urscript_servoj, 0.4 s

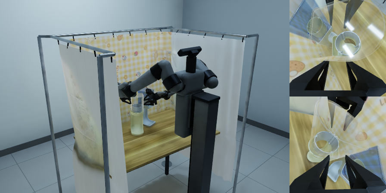R joints -25 55 -54 -124 13 24 3, 467 -38 247, 68 54 -49, 73 -48 49, 44. L joints -47 25 -38 -64 -6 -25 -81, 532 62 260, -14 -57 -81, -82 53 -23, 47. Camera -989 1159 981, 73 -60 -34, -64 -77 0
servoj([-0.4388, 0.9570, -0.9415, -2.1668, 0.2275, 0.4173, 0.0608]) # right
rq_move(131) # right
servoj([-0.8155, 0.4322, -0.6596, -1.1157, -0.1074, -0.4321, -1.4097]) # left
rq_move(121) # left

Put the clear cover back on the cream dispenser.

servoj([-0.4181, 0.9286, -0.9140, -2.2069, 0.1522, 0.5019, 0.0414]) # right
servoj([-0.7757, 0.4124, -0.6294, -1.0994, -0.0880, -0.5071, -1.3847]) # left
rq_move(122) # left
